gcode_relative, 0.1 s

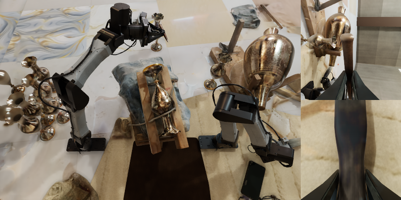R -51 -585 32, 12 -62 -77, -98 -21 1, 34. L 383 -47 409, 20 -96 -19, 4 -19 98, 10. Camera -197 7 886, 47 0 -88, -2 -100 -1

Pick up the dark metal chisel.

T1 G91 G1 X0.0 Y0.0 Z0.0 A0.0 B0.0 C0.0 S0.0
T2 G91 G1 X0.0 Y0.0 Z0.0 A0.0 B0.0 C0.0 S0.0
